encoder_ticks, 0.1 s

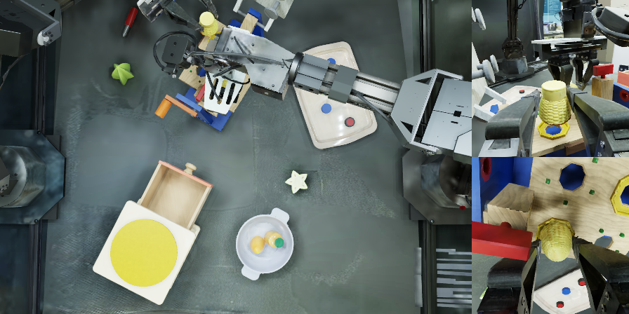R joints -22 31 -22 0 78 -4, 182 4 102, 1 2 -100, 96 -29 1, 33. L joints 60 53 -20 -91 108 121, 292 48 152, -72 -67 18, -68 73 -1, 27. Camera -7 -7 856, 6 0 -100, 0 -100 0
1801,2404,1793,2050,2940,2007,33,2727,2651,1817,1013,3276,3421,27

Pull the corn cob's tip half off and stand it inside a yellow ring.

1801,2401,1797,2050,2939,2007,45,2727,2651,1817,1013,3276,3421,0
